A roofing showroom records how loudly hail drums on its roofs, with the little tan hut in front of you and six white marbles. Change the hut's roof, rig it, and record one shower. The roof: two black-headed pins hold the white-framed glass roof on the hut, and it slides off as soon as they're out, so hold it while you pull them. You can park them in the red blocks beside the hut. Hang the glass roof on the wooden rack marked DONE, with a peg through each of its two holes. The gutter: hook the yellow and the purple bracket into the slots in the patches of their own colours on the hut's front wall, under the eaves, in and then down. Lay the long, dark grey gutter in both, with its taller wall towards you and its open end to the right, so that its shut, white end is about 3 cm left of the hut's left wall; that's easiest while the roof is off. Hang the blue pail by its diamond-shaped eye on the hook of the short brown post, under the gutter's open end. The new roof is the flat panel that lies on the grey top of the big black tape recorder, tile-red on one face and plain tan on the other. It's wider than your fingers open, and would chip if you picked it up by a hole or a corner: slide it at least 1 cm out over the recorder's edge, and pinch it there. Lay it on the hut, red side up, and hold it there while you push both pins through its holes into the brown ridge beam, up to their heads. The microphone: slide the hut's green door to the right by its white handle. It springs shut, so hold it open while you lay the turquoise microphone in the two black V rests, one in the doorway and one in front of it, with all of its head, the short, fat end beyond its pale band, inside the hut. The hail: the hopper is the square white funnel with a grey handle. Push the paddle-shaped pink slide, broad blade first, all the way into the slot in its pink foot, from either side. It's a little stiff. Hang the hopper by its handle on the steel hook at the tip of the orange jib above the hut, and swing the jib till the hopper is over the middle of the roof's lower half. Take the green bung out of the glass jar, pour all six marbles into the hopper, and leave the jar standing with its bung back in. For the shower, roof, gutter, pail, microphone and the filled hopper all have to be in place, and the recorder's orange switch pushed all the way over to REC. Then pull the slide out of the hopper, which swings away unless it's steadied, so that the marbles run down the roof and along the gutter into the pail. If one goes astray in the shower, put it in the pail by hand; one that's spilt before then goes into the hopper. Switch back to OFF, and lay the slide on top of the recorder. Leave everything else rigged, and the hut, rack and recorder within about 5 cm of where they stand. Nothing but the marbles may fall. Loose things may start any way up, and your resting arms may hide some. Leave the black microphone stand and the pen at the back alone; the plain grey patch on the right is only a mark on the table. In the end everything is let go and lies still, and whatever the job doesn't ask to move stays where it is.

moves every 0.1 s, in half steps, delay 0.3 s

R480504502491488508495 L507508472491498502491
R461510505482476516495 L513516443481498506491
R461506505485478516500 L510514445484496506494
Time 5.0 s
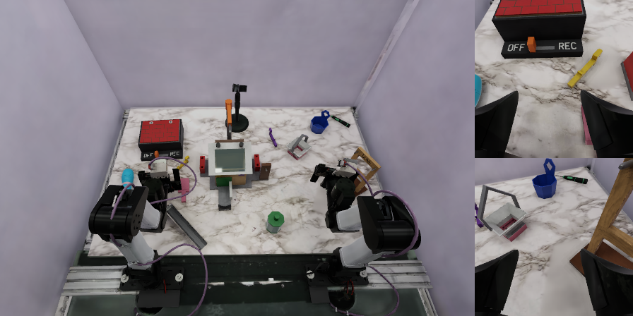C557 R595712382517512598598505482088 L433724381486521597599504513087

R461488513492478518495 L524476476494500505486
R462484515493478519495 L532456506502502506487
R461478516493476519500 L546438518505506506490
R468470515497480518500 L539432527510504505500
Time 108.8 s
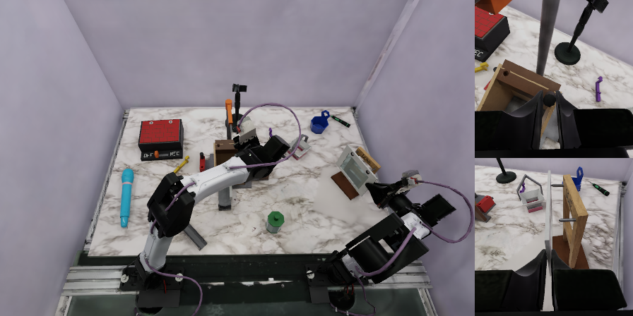C557 R619696358461511591592506539005 L508686393460524589587480545016

R499488499
R499488499
R499488499
R499488499
R499488499
R499488499
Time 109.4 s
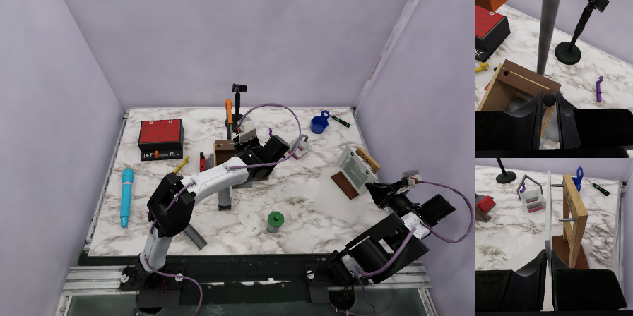C557 R619696358461511591592506539005 L508686392460524588587481545016

R499488499
R499488499
R499492499
R499494499
R497496497
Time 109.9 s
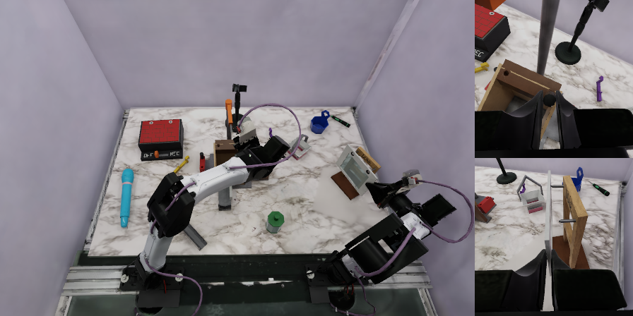C557 R619695358461511591592506539005 L508686392460524588587481545016

R497496497
R499496499
R499496499
R499496499
R499496499
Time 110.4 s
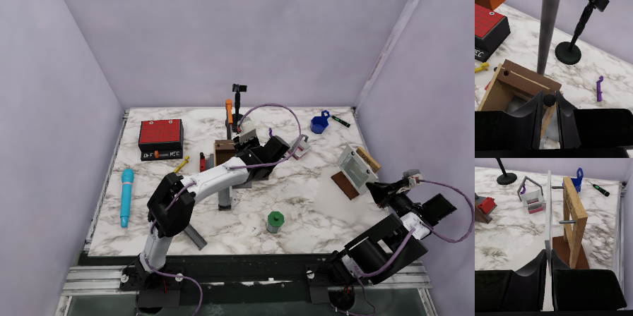C557 R619695358461511591592507539005 L508686392460524588587481545016

R499496499
R499496499
R501498499 L500504503
R506502500 L500508506
R507502502 L499512508
R510504505 L499514511499500499490
R511506506 L498516513
R514506507 L499520514
R511504506 L499520511
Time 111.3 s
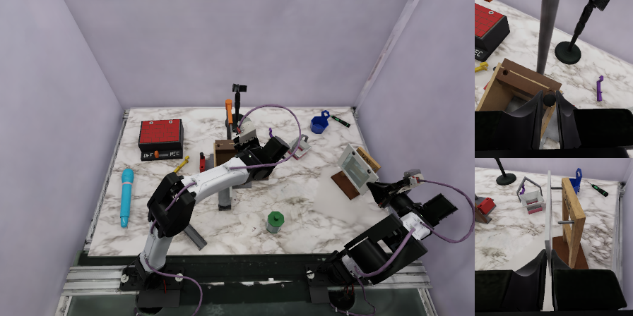C557 R620695358461511592592507538005 L508687393460523589587481545016

R507504505 L501518510
R504504502 L502514509
R504502502 L501512507
R504502502 L501512507
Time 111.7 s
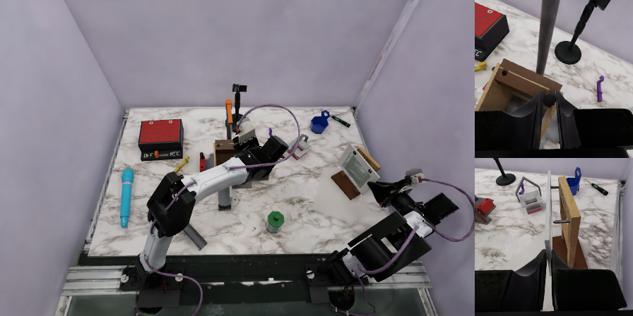C557 R621695359461511592592508538005 L508688393460524589587480545016

R504502502 L501512507
R504502502 L501512507
R504502502 L501512507
L501512507
L501512507
L501510507
L501508504
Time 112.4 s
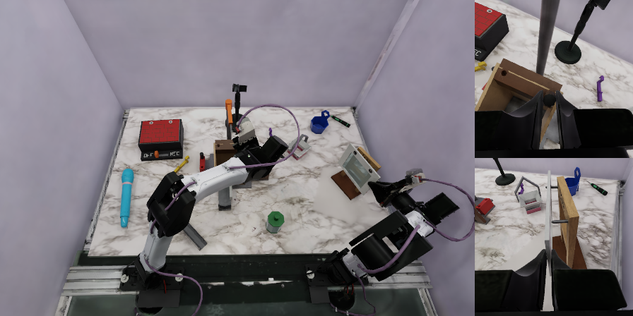C557 R622695359461511592592508538005 L508688394460524589587480544016

L501506504
L501506504
L501506504
L501506504
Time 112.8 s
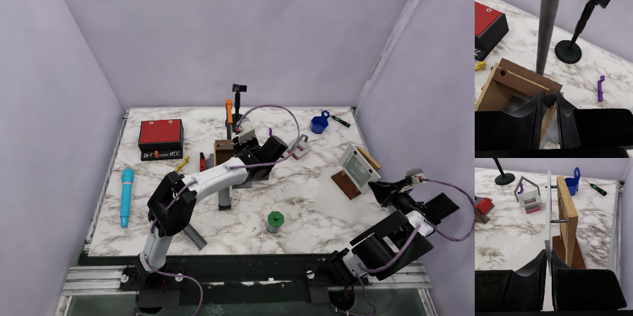C557 R622696359461511591592507538005 L508689394460524588587481545016

L501506504
L501506504
L501504504
hold
hold
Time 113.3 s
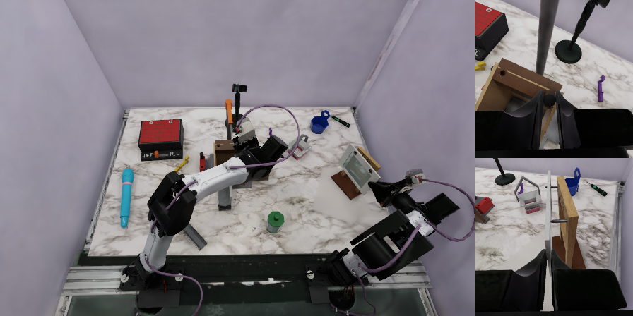C557 R622696359461511591592507539005 L508689394460524588587481545016

hold
L501496499
hold
hold
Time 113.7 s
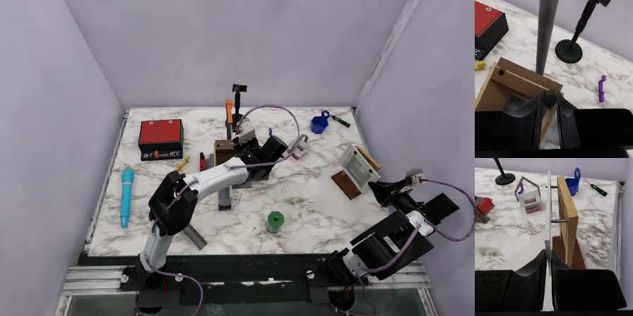C557 R622696359461510591592507539005 L508690395460525588587481545016

R501502501
R504502504
R508502506
R514504509
R516504510
R518504511
R514502509
R511502506
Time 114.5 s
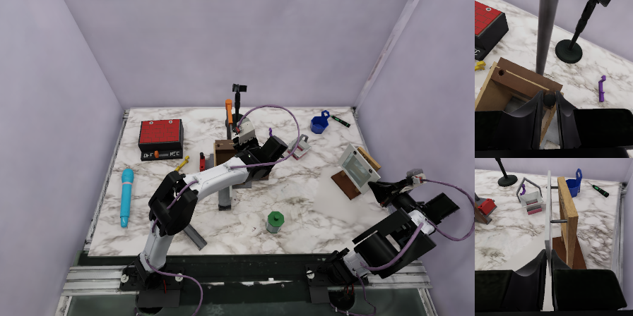C557 R622696359459509591591508540005 L508690395460525588587481545016

R507502505
R505502503
R505502503
R505502503
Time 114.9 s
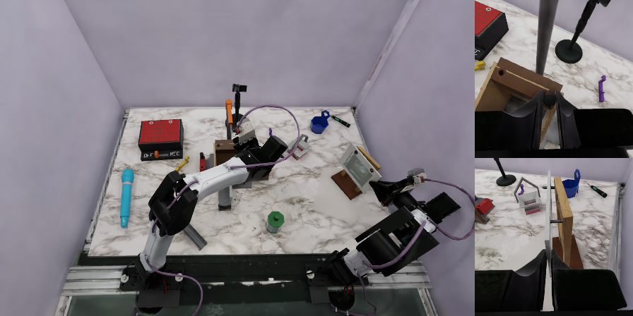C557 R623696360459509591591507540005 L508690395460525588587481545016

R505502503
R507502505
R507502505
R505502503
R505502503
R505502503
R505502503
R505502503
R505502503
R505502503
R505502503
R505502503
R505502503
R505502503
R505502503
R507502502
R507502502
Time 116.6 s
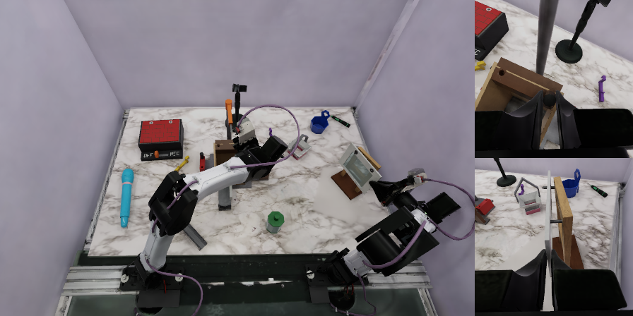C557 R623696360459509591591508540005 L508690394460525588587481545015

R504502502
R504502502
R505504503
R510506505
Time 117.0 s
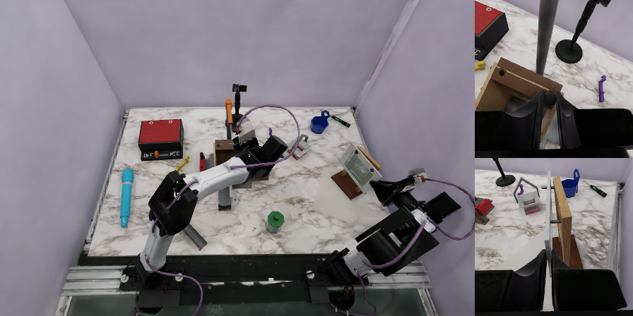C557 R624696360460509591591508540005 L508690394460525588587481545015

R510506505
R508506503
R504506502
R503506500
R503504500
R503506500
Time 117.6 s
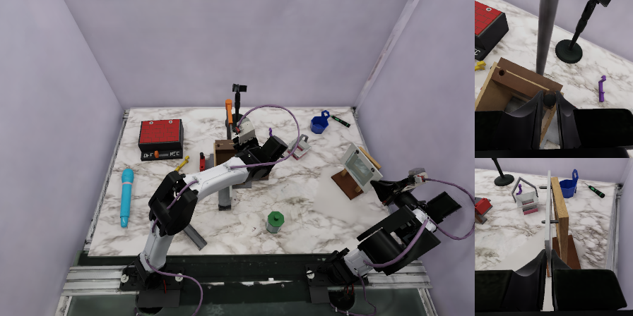C557 R625696360460509591592507540005 L508690394460525588587481545015

R503506500
R503506500
R503506500
R503506500
R503506500
R503506500
R503506500
R503506500
R503504500
R503504500
R503504500
R501506501
R503504500
R503504500
R503504500
R503504500
R503504500
R503504500
R503506500
R503504500500502500515 L500500500499500499514
R503504500499502501515
R500506500499502501513
R496508498 L497506497499500501492
R496510498 L496512496496500504491
R496510496496502504500 L496514496496500504493
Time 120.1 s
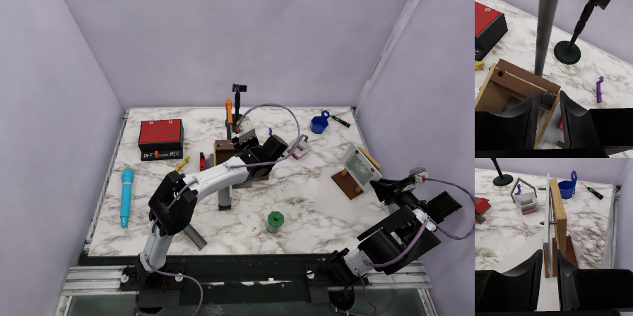C557 R625696361460509591592505540018 L508689395460524589587479545028

R495512497496502504500 L497514497
R495512497496502504500 L497514497
R495512497496500504500 L497514497
R492508494494502508508 L498502486496500504513
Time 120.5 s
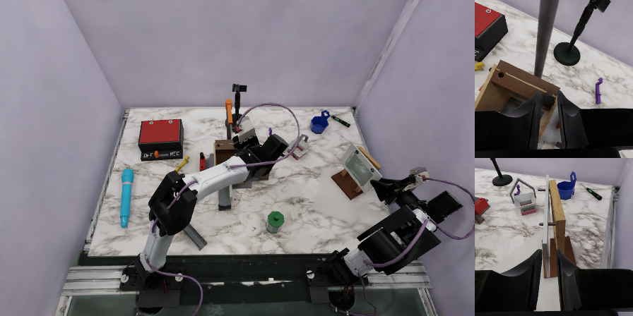C557 R626695361460509591592504539019 L508688395460524588587479545020

R489502494492502512508 L496490477496498504513
R488484492496500511507 L497472457497498503510
R488464492501500507500 L499458442
R489446491504500507500 L498472416490504504500
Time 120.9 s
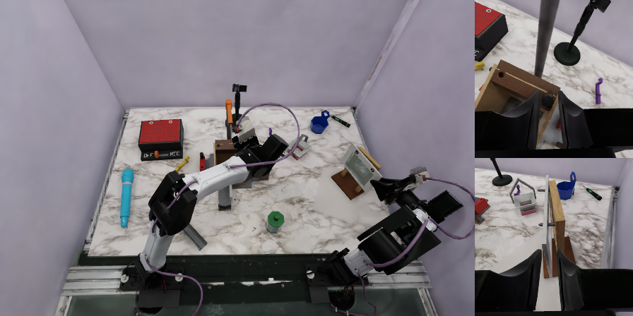C557 R626695361460509591592504540023 L508688395459524588586479546027

R486434491504498507500 L492482400486508505500
R491448492502498509500 L480490417486508505500
R488452489496500514500 L457500424484512503508
R482456486492500521500 L435516427480516502508
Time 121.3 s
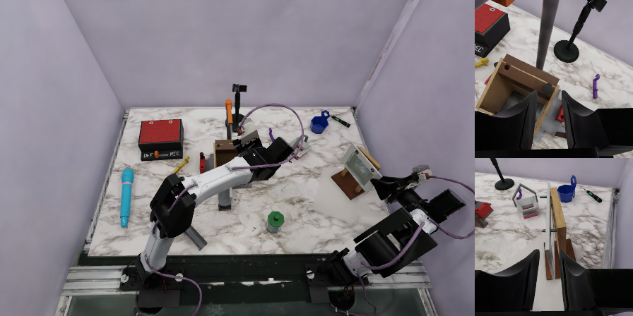C557 R625691361460507591592506539027 L510684388460525588587478545032

R482468486490500519500 L444524440480516502506
R480466486492500515500 L446518454483516499500
R477470486492498512500 L447520464484516500500
R475468487494498508500 L430540460481516506500
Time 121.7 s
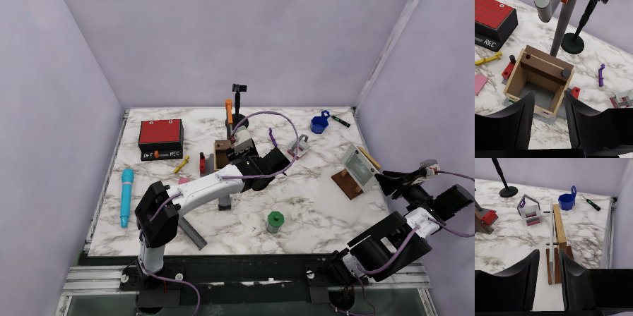C557 R625681361460506591591507540027 L502682375464530588589481542040

R454474490493494498508 L422540460480516507506
R431490494492492494508 L420534464481516506506
R415504495489490491506 L424536466481518506505
R408524499488492492500 L424542466480520507500
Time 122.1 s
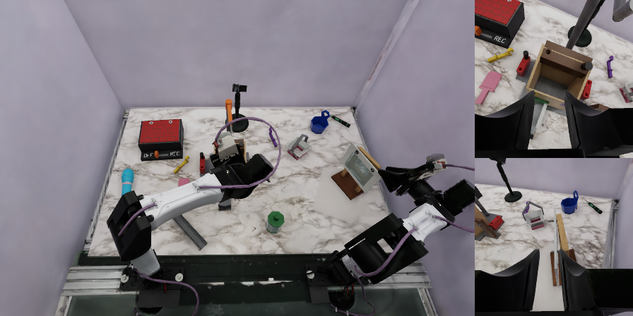C557 R624675360459506591591509540028 L494683370469533589590481539041

R412546500488496495500 L426546467480522507500
R416564502486500499500 L428546467480522507500
R420566504486502502507 L430548469480524507505
R426558507489504499507 L432550472480524507505
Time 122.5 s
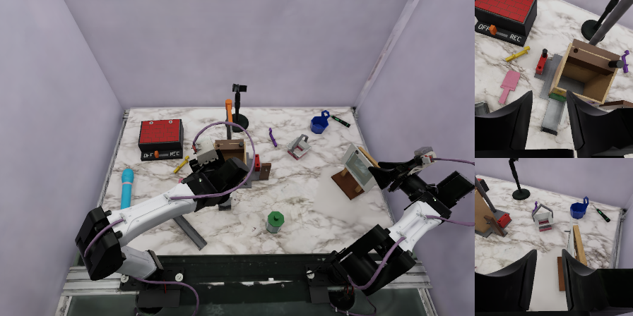C557 R612671360453509588588502547034 L480685365472538588592484537046

R430552506490504498505 L435552472480526510500
R429554507490504498500 L436554473481528509500
R430556508489506496500 L439554474481530509500
R434558510489508496500 L443554475480530507500
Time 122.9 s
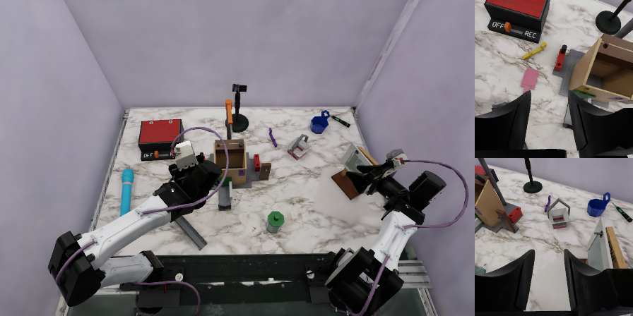C557 R597678360448513584585502552041 L466688361475542587593487533051

R436560509490508498505 L446552478483532507505
R440558510492510497505 L452554481484534506505
R440558510492510497500 L453556483484536506500
R440556513493510495500 L456552486486536505500
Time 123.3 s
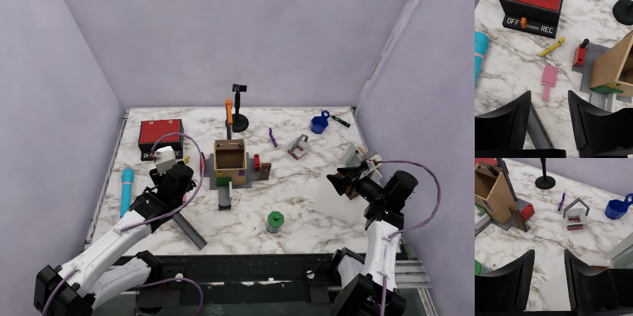C557 R583683361443516581582500557041 L452692357478547586595490530051

R441556515493510495500 L458548492488538505500
R441560515493510495500 L459548493490538504500
R465548515495514497500 L485540498493536504500
R465544515497514497505 L483540502493536504500
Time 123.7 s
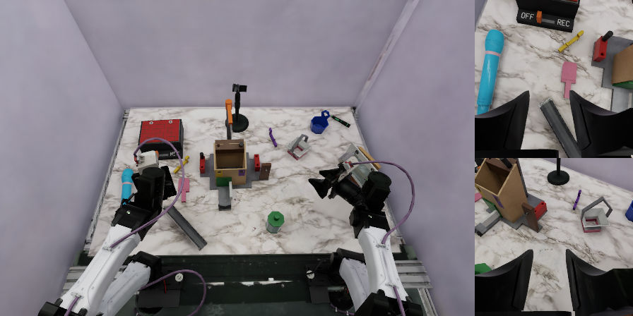C557 R569689361439520577579500562045 L438697354480551584596493527055

R461542513499512496505 L478542506494534502500
R441544509499506496500 L453550504491530502500
R456536507500506497500 L467546505493526501500
R461534510500508497500 L474546510494530502500
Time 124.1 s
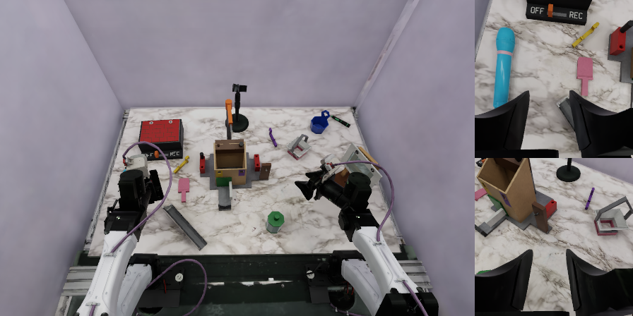C557 R559694361438523575577500564048 L429701353484553583598496522055

R457536509500508497500 L471544512497530503500
R437536505502502496500 L453544510498526504500
R450534504 L458538510500522503500
R453522510504506499500 L464540513500522503500
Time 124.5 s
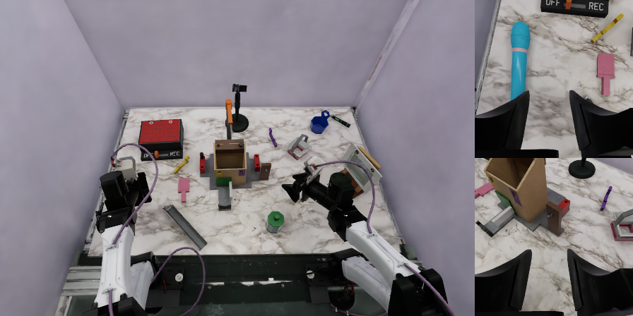C557 R548699361435526571574500568050 L418706352484558580598499521055

R448508517507506502500 L462544515500520503500
R431502518508502503500 L449550515497514503500
R441492520508502503500 L460544512498512504500
R439486522510504505500 L481546514499514499500
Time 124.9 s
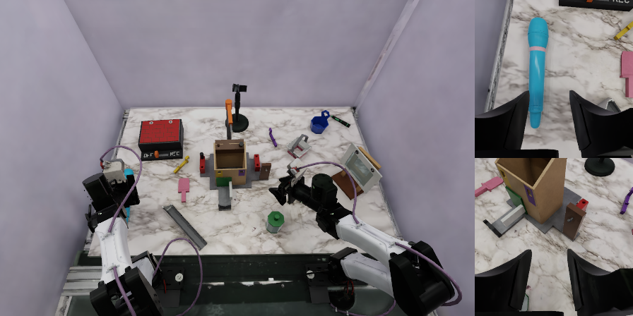C557 R537704360431529567570499572050 L407711352482560578598501521055

R438492520510504505500 L498546515499516496500
R426510512504500502500 L502560511496514490500
R444512509 L507556507496514490500
R444510509503502500500 L512538505501514492500
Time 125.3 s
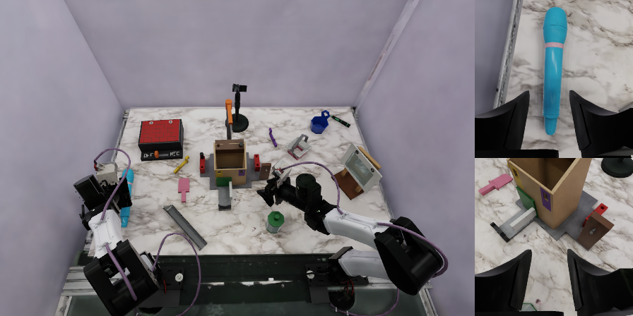C557 R526708361429531563566499575050 L399718352481564574597504523055

R447504509504502502500 L518520505503514495500
R441508509503500500500 L522514504506514495500
R449512505501500499500 L522514504505514493500
R466504506 L524516503505514493500
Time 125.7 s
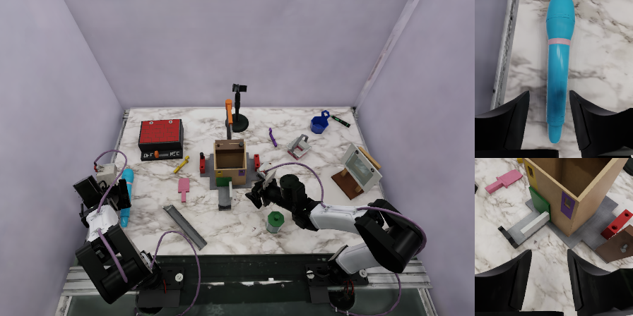C557 R516713360426535558562500579050 L396723353482568571597502522055

R471498507504504502500 L524516503503514492500
R475496508504504502500 L524516503502512493500
R475496508 L525516502502512493500
R480496507504504502500 L524516500502512493500
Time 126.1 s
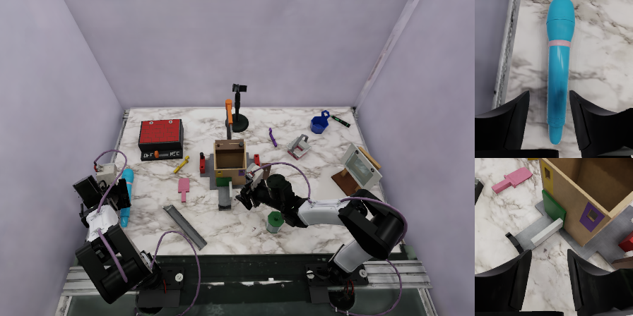C557 R508716359425537554558500581050 L396723353482567572597503522055

R481496506503504503500 L523516501502512493500
R484496506 L523516501502512493500
R481496506503502503500 L523516501502512493500
R483496505 L523516501502512493500
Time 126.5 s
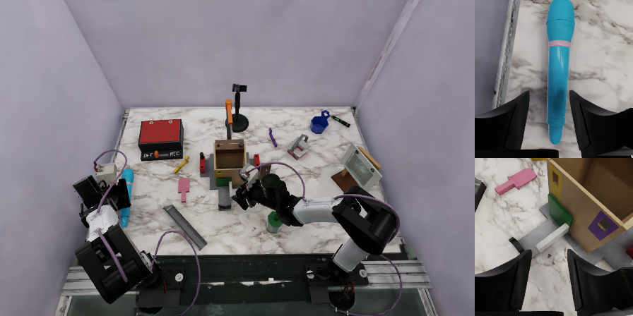C557 R504717359424538553557500582050 L396723353482567572598503522055

R487494503504504502500 L523516501502512493500
R493492504504504502500 L524516500502512493500
R497492503504504502500 L524516503502512493500
R498494504504506502500 L523516501502512493500
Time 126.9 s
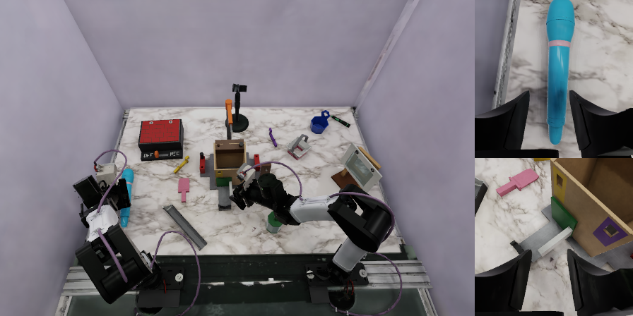C557 R502718360423538552556500583050 L396723353482567572598503522055

R500494506504506502500 L523516501503512495500
R501494504504506502500 L520514501503510495500
R500494506504506502500 L520514501503510495500
R500494506504506502500 L520512501503510495500
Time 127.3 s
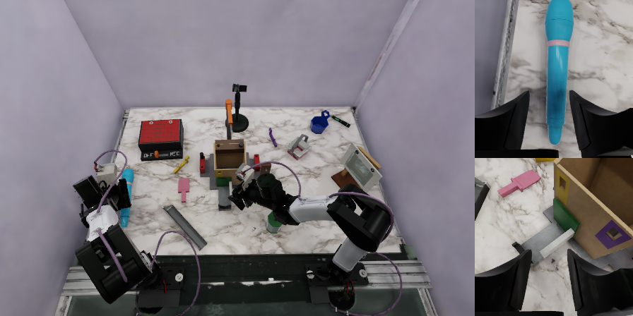C557 R501718359423538551555500583050 L397723353483567572598502521055

R500494506504506502500 L520512501503510495500
R501494504504506502500 L520512501502510493500
R501494504504506502500 L520512501503510495500
R501494504504506502500 L520512501503510495500
R501494504504504502500 L520512501503510495500
R501496504504504502500 L520512501502510493500
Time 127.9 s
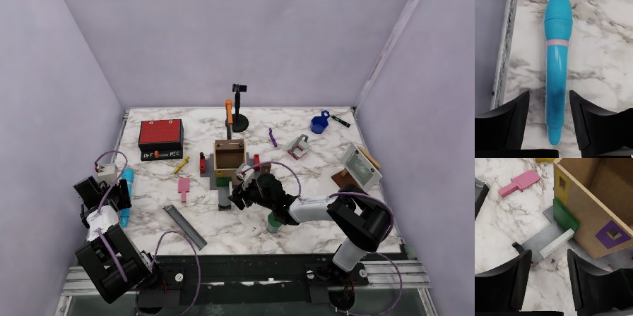C557 R501718359423538551556500583050 L397724353483567572598502521055

R500496503 L520512501502510493500
R500496503 L516510500502508496500
R500496503 L513510499502506496500
R500498503 L513510499500506497500
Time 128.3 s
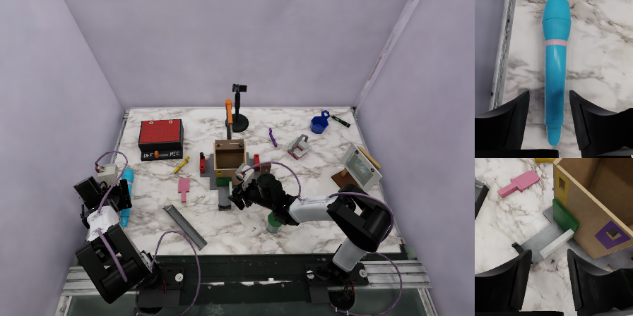C557 R501718360423538552556500583050 L398724353485567573598501520055

R501496504 L511508501500506497500
R501498504 L511506501500506497500
R501496504 L510506502502506496500
R501496504 L511506501502506496500
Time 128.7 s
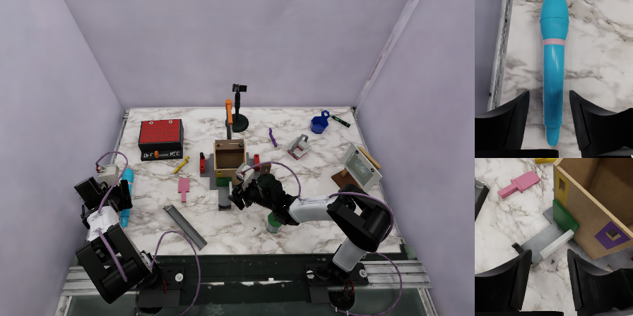C557 R501718360423538552556500583050 L398724353485567573598501519055

R501496504 L511506501502506496500
R501496504 L511506501500506497500
R501496504 L510508502500506497500
R501496501 L508508501500506497500
R501500501 L508508501500506497500
L508506501500506497500
L510506502502506496500
R504504499 L510506502502506496500
R503504497 L510506502502504496500
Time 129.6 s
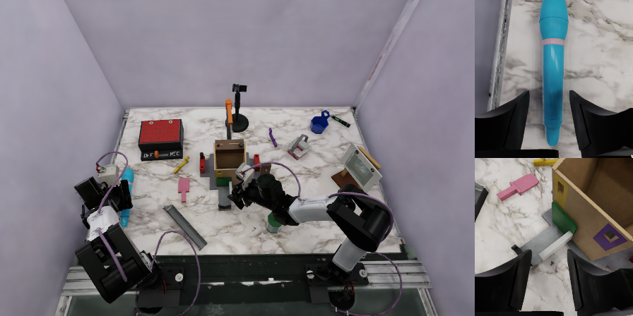C557 R501717360424536553557499582050 L398724353485567573598501519055

R503504497 L508506501
R503504497 L508506501
R503504497 L508520509
R503504497 L508530515500506497500
R503504497 L507538517500506497500
R503504497 L508530512
R503504497 L506522513
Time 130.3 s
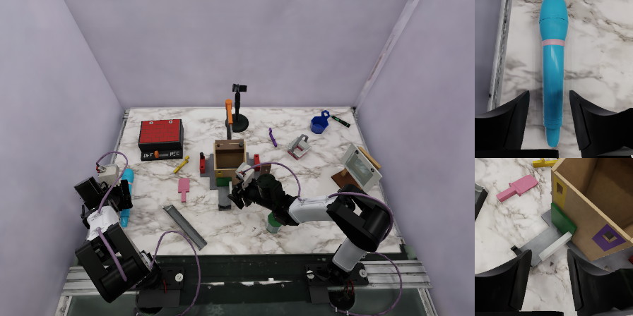C557 R501717360424536554557499582050 L398725354486567573598501519055

R503504497 L505516514
R503504497 L505520514
R503504497 L508524512
R503504497 L508524512
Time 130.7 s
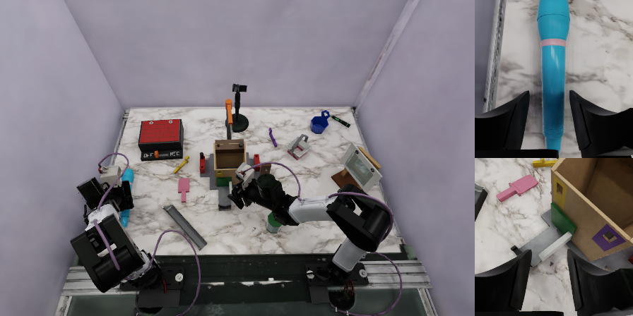C557 R501717360424536554557499582050 L397729355486567573598500518055

R503504497 L506524510
R503504497 L507518507
R503504497 L507514505
R503504497 L507508502
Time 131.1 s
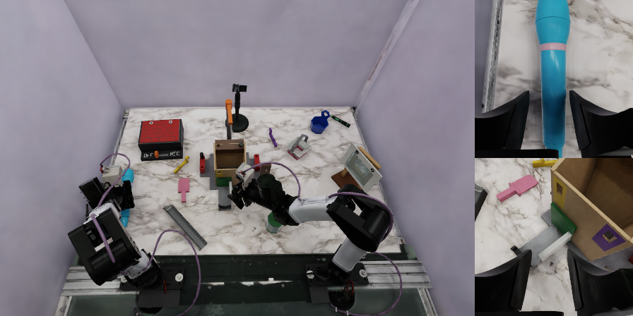C557 R501717360424536554557499582050 L397732357487567573599501517055

L508508501
L509510498
L509510498
L510512496
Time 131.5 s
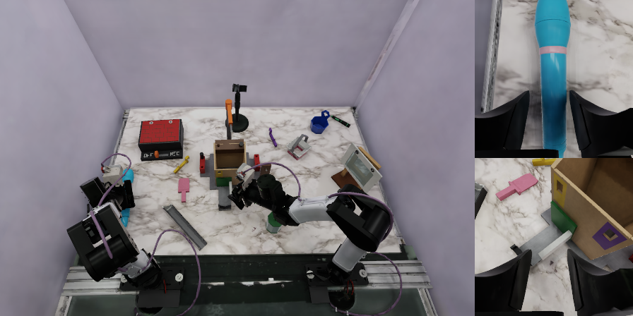C557 R501717360424537554557499582050 L397732358487566574599501516055

L510512496
L510512496
L510510496
L509510498
L509510498
L507508499
L507508499
L506506498
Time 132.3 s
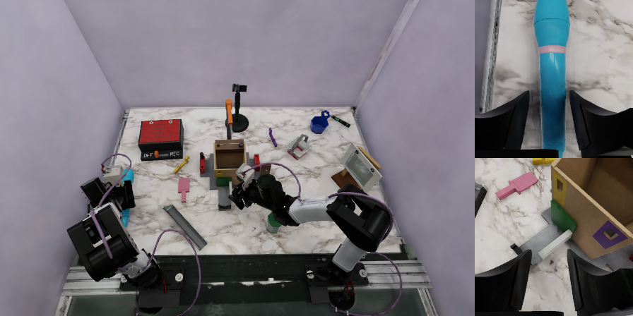C557 R501717360424537554557499582050 L397733358487566574599501516055

L506506498
L506506498
L506508498
L506508498
L506508498
L506508498
L506506498
L506506498
L504502499
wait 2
L503502500499500499460
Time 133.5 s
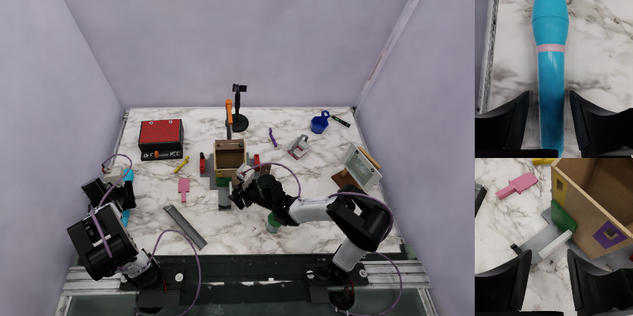C557 R501717360424537554557499582050 L398733358488567573599500517055

L503502500499500499460
L501502499499500499460
L501502499499500499466
L501502499499500499466
L501502499499500499466
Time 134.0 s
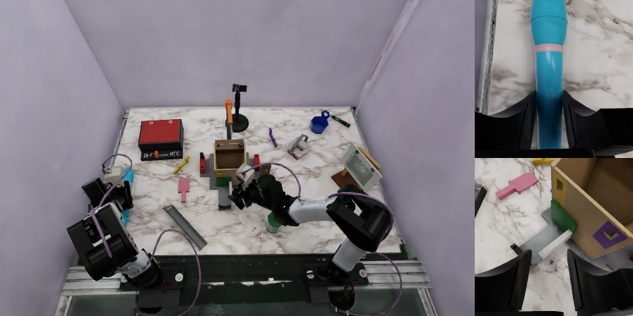C557 R501717360424537554557499582050 L398734358488567573599500517034

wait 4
R486516502496492496500
R474534504494484490500
R462542515494480490500
R453544525494480490500
R469550519496484493500 L505474493495500497490
R487554509499488496500 L509446486491500492490
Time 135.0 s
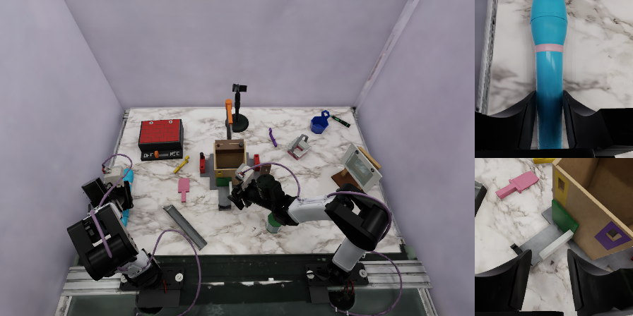C557 R499720361423538551555499584050 L398734358488567573599500517034

R500500500500500500500 L500500500500500500490
R500500500500500500500 L500500500500500500490
R505498493 L497512503
R506500495 L497496503
